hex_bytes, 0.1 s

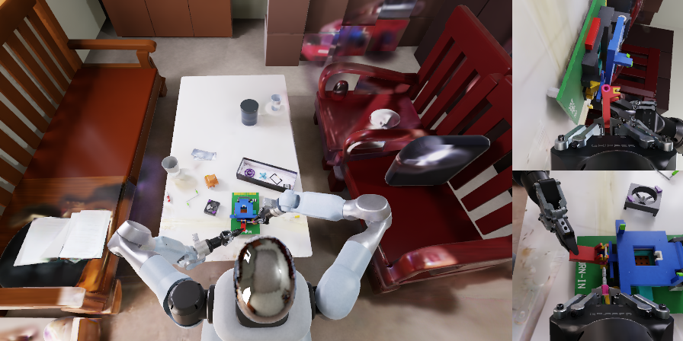R 17 1313 515, -51 86 1, 1 -1 100, 11. L -45 1309 468, 87 12 48, 0 -97 23, 10. Camera 1383, 2 85 53, 100 -2 0

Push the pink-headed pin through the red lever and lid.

8057FC8147FF806808FFF800800800800800800FFF
